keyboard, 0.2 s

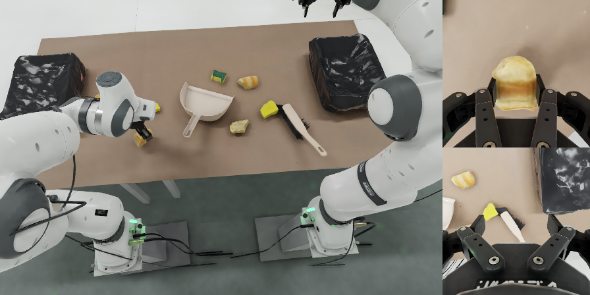R 313 603 735, 5 100 -5, 99 -6 -9, 88. L -307 923 470, 1 100 0, 68 -1 -74, 48. Camera 974, 0 91 41, 100 0 0

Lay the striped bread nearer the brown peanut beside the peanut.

L> a35 r5 w12 q11 x40
